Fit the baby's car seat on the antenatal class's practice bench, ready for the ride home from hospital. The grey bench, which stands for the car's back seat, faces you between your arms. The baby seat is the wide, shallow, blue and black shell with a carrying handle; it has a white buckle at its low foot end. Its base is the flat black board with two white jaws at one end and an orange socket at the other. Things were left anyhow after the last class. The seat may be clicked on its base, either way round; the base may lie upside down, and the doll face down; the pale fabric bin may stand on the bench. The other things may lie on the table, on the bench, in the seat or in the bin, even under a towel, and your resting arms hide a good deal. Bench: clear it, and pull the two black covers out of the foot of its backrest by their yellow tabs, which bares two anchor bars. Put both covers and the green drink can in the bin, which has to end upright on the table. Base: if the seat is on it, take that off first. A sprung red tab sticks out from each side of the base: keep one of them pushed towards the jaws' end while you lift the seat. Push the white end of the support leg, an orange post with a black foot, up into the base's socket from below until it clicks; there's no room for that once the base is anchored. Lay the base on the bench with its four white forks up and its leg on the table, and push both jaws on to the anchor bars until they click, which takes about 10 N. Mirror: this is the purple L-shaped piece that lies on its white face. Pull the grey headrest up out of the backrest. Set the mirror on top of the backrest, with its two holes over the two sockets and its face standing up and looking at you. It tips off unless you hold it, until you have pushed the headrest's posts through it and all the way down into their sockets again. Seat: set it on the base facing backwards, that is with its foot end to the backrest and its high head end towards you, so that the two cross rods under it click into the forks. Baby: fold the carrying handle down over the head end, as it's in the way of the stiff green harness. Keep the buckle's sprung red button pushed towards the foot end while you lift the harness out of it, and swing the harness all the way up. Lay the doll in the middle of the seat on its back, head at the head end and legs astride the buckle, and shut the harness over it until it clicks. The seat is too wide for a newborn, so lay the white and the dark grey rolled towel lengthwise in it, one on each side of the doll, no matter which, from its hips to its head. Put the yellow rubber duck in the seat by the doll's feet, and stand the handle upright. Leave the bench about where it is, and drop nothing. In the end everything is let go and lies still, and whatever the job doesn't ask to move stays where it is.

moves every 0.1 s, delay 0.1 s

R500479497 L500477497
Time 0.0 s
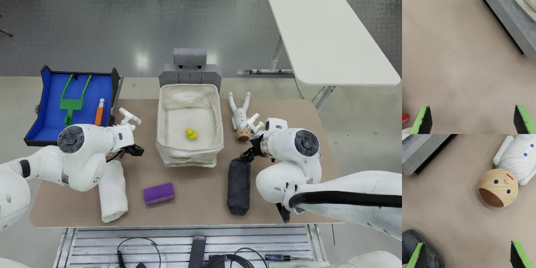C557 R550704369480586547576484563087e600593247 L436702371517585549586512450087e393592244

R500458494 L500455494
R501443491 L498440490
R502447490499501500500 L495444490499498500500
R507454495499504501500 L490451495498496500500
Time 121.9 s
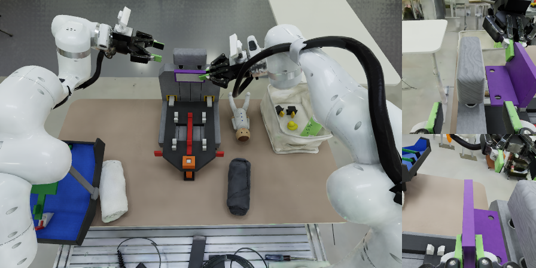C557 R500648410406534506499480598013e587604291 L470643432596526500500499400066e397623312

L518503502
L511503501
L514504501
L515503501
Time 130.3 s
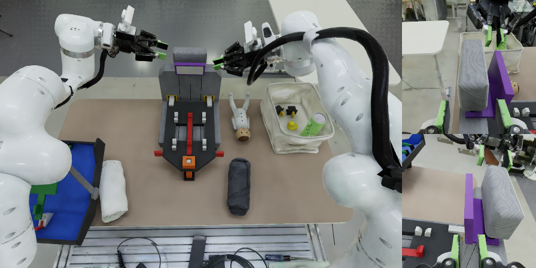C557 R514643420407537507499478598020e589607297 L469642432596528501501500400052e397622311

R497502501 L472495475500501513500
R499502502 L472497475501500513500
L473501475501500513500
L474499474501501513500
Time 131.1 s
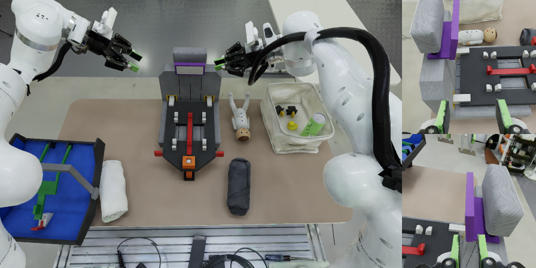C557 R514644419407537507498478598020e589607297 L447641412579561500499501400052e395605293

L475499474500500514500
L476499473500500513500
L476499472500501513500
L475499471500500513500
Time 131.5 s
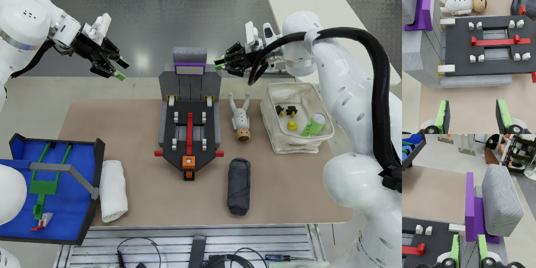C557 R514644420407537507498478598020e589607297 L437641401566575500498502400052e395599282

L476499471500500513500
L476499471501500513500
L476499472501500513500
L477499472501500513500
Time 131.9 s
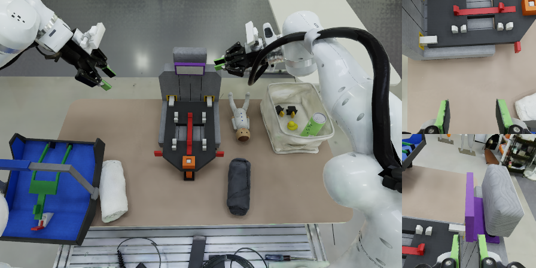C557 R514644420407537507498478598020e589607297 L428641389550586500497502400052e394595270

L477499471500500513500
L478500471500500513500
L477499471500499513500
L477499471501499513500
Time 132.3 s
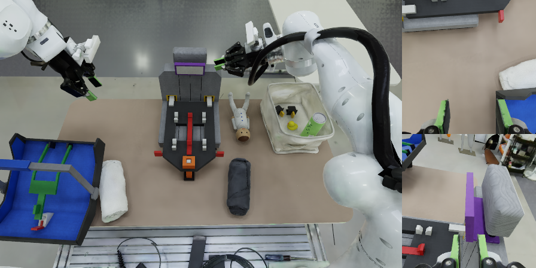C557 R514644420407537507498478598020e589607297 L419640377533594501496502400052e394593259

L478499470501500514500
L478499470500500514500
L478499470500500513500
L477499470501499513500
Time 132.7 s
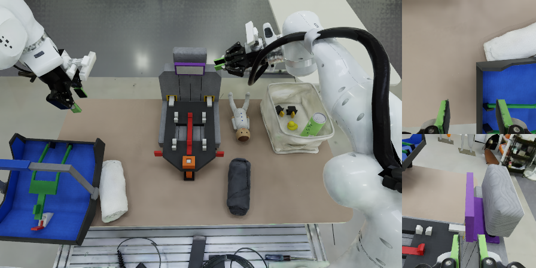C557 R514644420407537507498478598020e589607297 L410640365514599501495502400052e394592247

L478499469501499513500
L479499469501500513500
L478499470500500513500
L477499470500499513500
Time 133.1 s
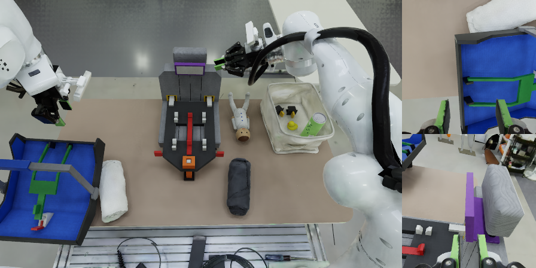C557 R514644420407537507498478598020e589607297 L401640353495600502494502400052e394593235

L478499469501499513500
L479499470501499513500
L479499469501499513500
L479499469501499513500
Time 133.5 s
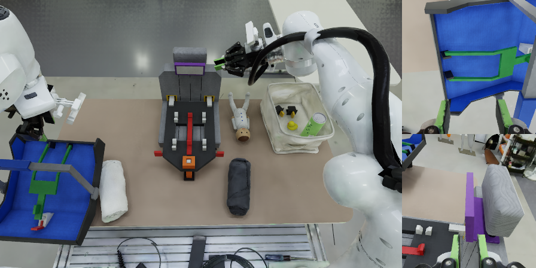C557 R514644420407537507498478598020e589607297 L393640341476597503494501400052e394596223

L480499471501500512500
L483499475500500510500
L487499481500499508500
L492499490500499504500
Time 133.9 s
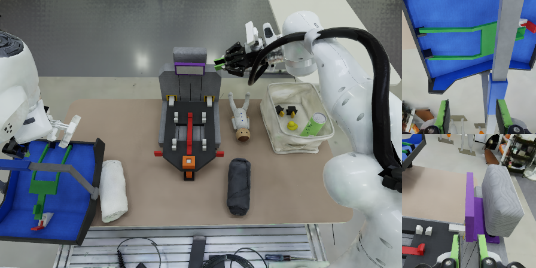C557 R514644420407537507498478598020e589607297 L386639330460592503493501400052e394600213

L494499491501499503500
L493498490501499504500
L492498488500499504500
L494499490500499503500
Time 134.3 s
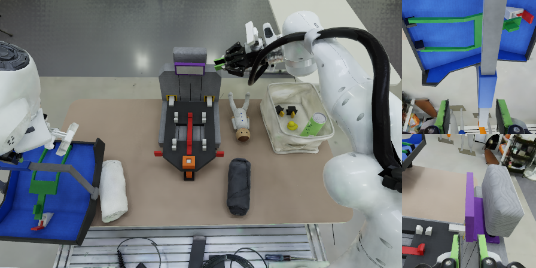C557 R514644420407537507498478598020e589607297 L384639326455589504493501400052e394602209

L494498493500499503500
L495499493
L495498492500499503500
L494498492
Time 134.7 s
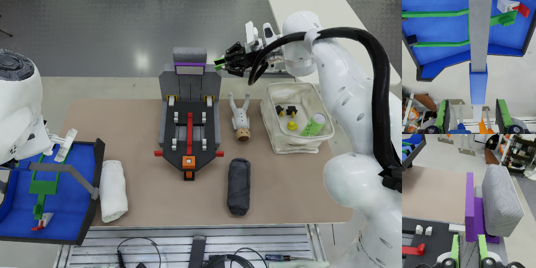C557 R514644420407537507498478598020e589607297 L382639323451587504493501400052e394603207

L497498494
L498499497
L499499498
L499499498
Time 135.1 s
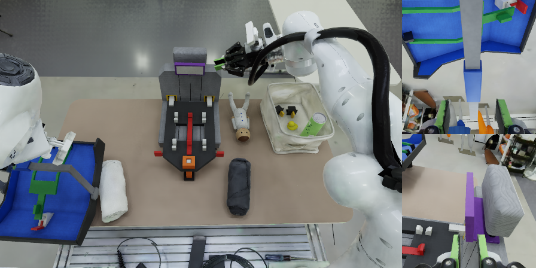C557 R514644420407537507498478598020e589607297 L382639322450586504494501400052e394604205

L499498499
L499498499
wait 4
L494510500
L488520501
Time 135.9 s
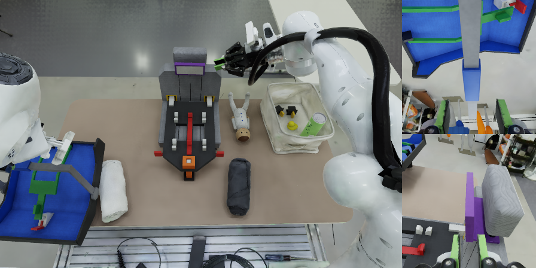C557 R514644420407537507498478598020e589607297 L381639321450587503494500400052e394604205

L484528502
L484526502
L486523501
L487521502
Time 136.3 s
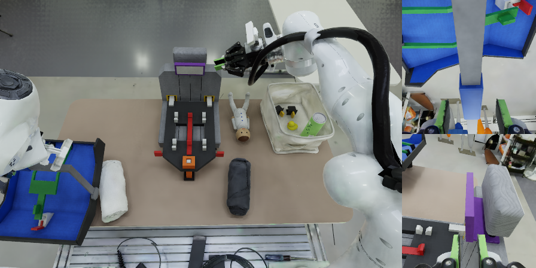C557 R514644420407537507498478598020e589607297 L375649322450587503494500400052e393605203

L490516501
L492512501
L496505500500500501460
L498502501500500500460
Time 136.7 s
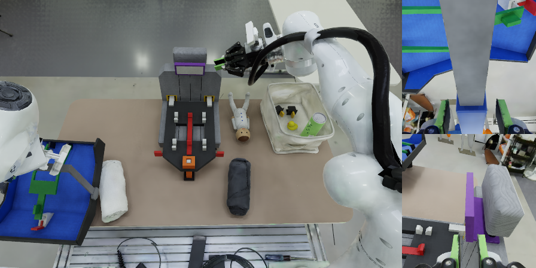C557 R514644420407537507498478598020e589607297 L372655322450587503494500400051e393606202

L500499501501500500460
L500500501501500500460
L500501500500500500470
L500501500500500500475
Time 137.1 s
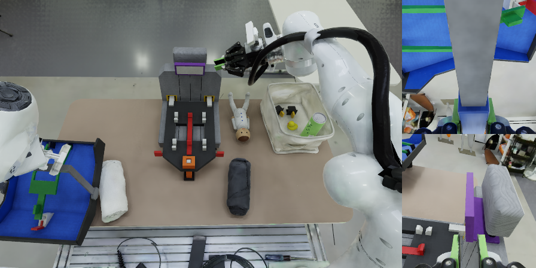C557 R514644420407537507498478598020e589607297 L372655322450587503494500400025e393606202

L500501500500500500475
L500501500500500500475
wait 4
L500496500
L500491500
L500478500
L500466500
L499470501
L500486501
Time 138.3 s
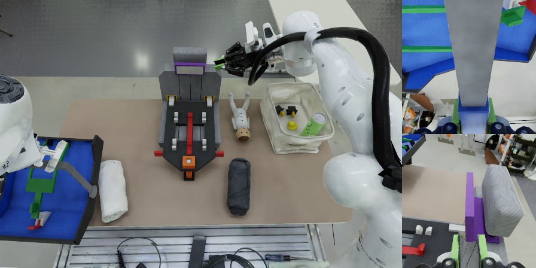C557 R514644420407537507498478598020e589607297 L372649322451587503495500400025e393606202

L500497501
L500494502
L499490502
L499491501
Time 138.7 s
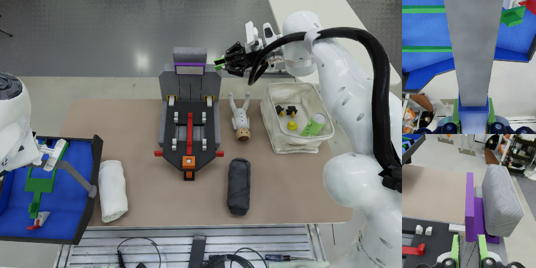C557 R514644420407537507498478598020e589607297 L372648322451587503495500400025e393606203

L499494500
L500497500
hold
hold
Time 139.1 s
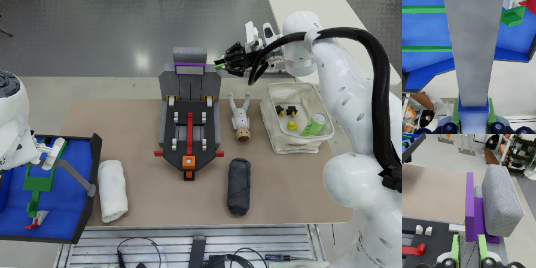C557 R514644420407537507498478598020e589607297 L372647322450587503494500400025e393606203

hold
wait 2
L499493505500495500490
L499486509500489500490
L502478515499484500490
